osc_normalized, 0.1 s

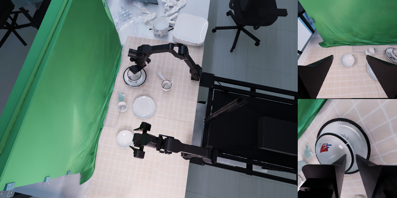R 453 -248 52, 17 22 -96, -50 -82 -28, 23. L 357 290 315, 78 -3 -63, -4 -100 0, 86. Camera 258 353 1322, 5 -29 -96, -98 -19 0

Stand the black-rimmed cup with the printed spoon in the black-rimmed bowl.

[-0.007, -0.007, 0.024, 0.000, 0.000, 0.000, 0.45, 0.000, 0.000, 0.000, 0.000, 0.000, 0.000, -1.00]
